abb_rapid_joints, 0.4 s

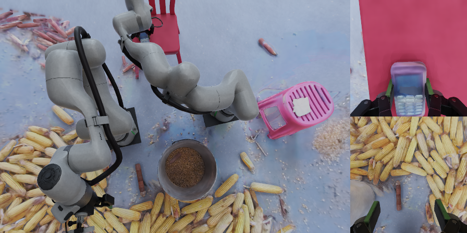R joints -3 -63 -8 -161 -3 126 -5, 346 -390 516, 47 2 -88, -2 -100 -3, 91. L joints 93 -62 101 -95 62 102 8, -529 -65 293, 0 0 -100, 4 100 0, 53. Camera 220 -47 1388, -20 5 -98, 23 97 0
T_ROB_R: MoveAbsJ [-3.4,-62.6,-8.3,-160.5,-2.7,125.5,-4.6], vmax, fine, tool0;
T_ROB_R: g_MoveTo 90.8;
T_ROB_L: MoveAbsJ [93.4,-62.3,100.7,-95.1,62.5,102.2,8.1], vmax, fine, tool0;
T_ROB_L: g_MoveTo 53.5;

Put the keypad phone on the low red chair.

T_ROB_L: MoveAbsJ [93.4,-62.1,100.6,-94.9,62.4,101.9,8.4], vmax, fine, tool0;
T_ROB_L: g_MoveTo 18.8;
